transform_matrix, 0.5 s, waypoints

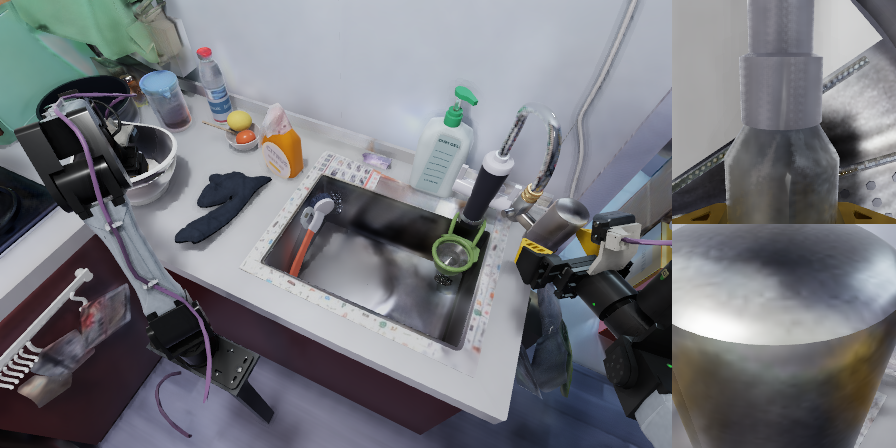R 346 -198 240, 78 58 -22, 59 -81 -2, 93. L 279 713 54, 26 15 -95, 51 -86 1, 31. Camera -82 -16 717, 53 25 -81, 42 -91 0
right matrix: 0.195 0.589 0.784 0.346 0.113 -0.808 0.579 -0.198 0.974 -0.024 -0.224 0.240; gripper: 0.093
left matrix: 0.819 0.510 0.264 0.279 0.488 -0.860 0.148 0.713 0.302 0.008 -0.953 0.054; gripper: 0.031

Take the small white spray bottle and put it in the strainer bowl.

right matrix: 0.161 0.587 0.793 0.354 0.104 -0.809 0.578 -0.193 0.981 -0.011 -0.191 0.251
left matrix: 0.829 0.502 0.247 0.285 0.483 -0.865 0.136 0.715 0.282 0.007 -0.959 0.028; gripper: 0.000
